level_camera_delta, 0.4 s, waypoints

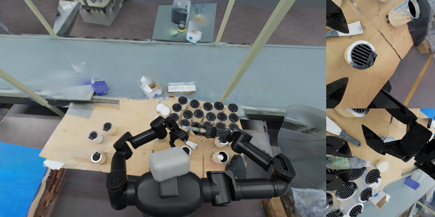R 208 1155 377, -71 61 37, 17 -36 92, 24. L 117 1204 261, 35 82 -45, -79 0 -62, 92. Camera 1345, -2 90 43, 100 2 0

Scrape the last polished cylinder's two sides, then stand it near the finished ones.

R500500500500500500476 L538578452500500500500
